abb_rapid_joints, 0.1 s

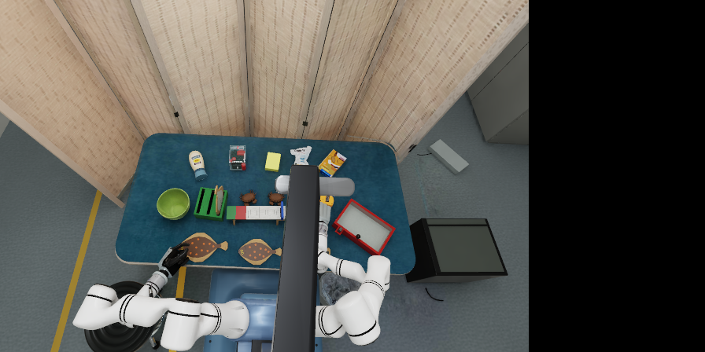R joints 33 -107 31 -89 -31 72 -45, 447 -187 46, 26 61 -74, 94 -34 5, 15, tips -30 85 133, -34 115 131, -30 80 72, -46 84 67, -64 89 60. L joints -10 -70 13 -84 99 66 -120, 257 330 138, 64 -58 50, 67 11 -73, 22, tips 34 81 133, 39 120 131, 32 81 71, 49 85 65, 65 90 57. Camera 4 31 1297, 45 -1 -89, 2 -100 2
T_ROB_R: MoveAbsJ [33.5,-107.1,30.9,-89.3,-31.3,72.1,-44.7], vmax, fine, tool0;
T_ROB_R: g_MoveTo 14.9;
T_ROB_R: Set_thumb [-29.8,85.2,132.5];
T_ROB_R: Set_index [-34.2,115.1,131.1];
T_ROB_R: Set_middle [-29.5,79.8,72.2];
T_ROB_R: Set_ring [-46.4,83.5,66.6];
T_ROB_R: Set_little [-63.7,88.8,60.0];
T_ROB_L: MoveAbsJ [-9.6,-70.3,12.8,-84.4,99.2,65.8,-119.7], vmax, fine, tool0;
T_ROB_L: g_MoveTo 22.4;
T_ROB_L: Set_thumb [33.6,81.4,132.8];
T_ROB_L: Set_index [38.8,119.7,131.4];
T_ROB_L: Set_middle [32.1,80.6,71.4];
T_ROB_L: Set_ring [49.1,85.2,65.1];
T_ROB_L: Set_little [65.5,90.2,57.4];

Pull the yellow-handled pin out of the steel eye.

T_ROB_R: MoveAbsJ [38.2,-104.7,31.4,-84.1,-26.9,61.7,-45.9], vmax, fine, tool0;
T_ROB_R: g_MoveTo 0.0;
T_ROB_R: Set_thumb [-29.8,85.0,132.6];
T_ROB_L: g_MoveTo 27.6;
T_ROB_L: Set_thumb [33.6,81.7,132.8];
T_ROB_L: Set_index [38.8,119.6,131.3];
T_ROB_L: Set_middle [32.0,80.6,71.4];
